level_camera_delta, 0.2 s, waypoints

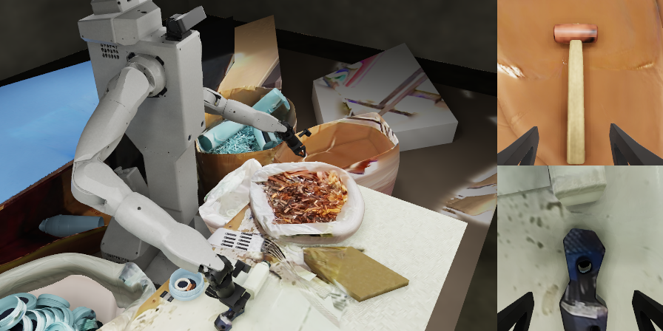R -54 1151 930, 15 96 24, 80 2 -59, 81. L 286 1348 2092, 52 83 19, 34 0 -94, 59. Camera 1222, 0 56 83, 100 0 0

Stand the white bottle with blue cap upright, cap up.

R538483561492495503501 L500500500499500502501
